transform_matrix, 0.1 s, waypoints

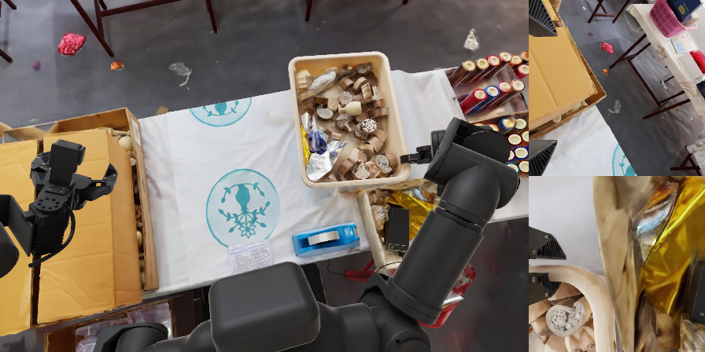R 407 -535 72, 22 13 -97, 9 98 16, 15. L 443 347 406, 74 6 -67, -29 -87 -40, 107. Camera 142 -19 1119, 26 -4 -96, -16 -99 0
right matrix: -0.971 0.087 0.221 0.407 0.119 0.984 0.135 -0.535 -0.205 0.157 -0.966 0.072; gripper: 0.015
left matrix: 0.609 -0.290 0.738 0.443 -0.489 -0.870 0.061 0.347 0.625 -0.398 -0.672 0.406; gripper: 0.107

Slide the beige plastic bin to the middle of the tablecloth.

right matrix: -0.966 0.110 0.234 0.412 0.144 0.980 0.137 -0.515 -0.215 0.166 -0.962 0.076; gripper: 0.000
left matrix: 0.610 -0.290 0.738 0.443 -0.488 -0.871 0.061 0.347 0.625 -0.397 -0.672 0.407; gripper: 0.108
